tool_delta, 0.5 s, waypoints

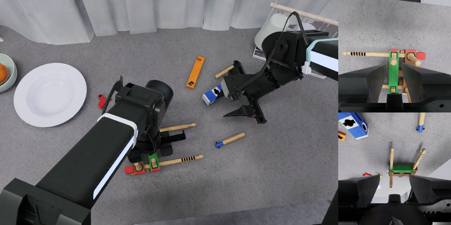R 150 610 272, -66 73 -18, 25 -1 -97, 55. L -39 641 140, 4 98 -17, -98 1 -22, 27. Camera 756, 1 92 38, 100 -1 0

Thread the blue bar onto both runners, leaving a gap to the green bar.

R554446508491536481501 L502501481500501499501
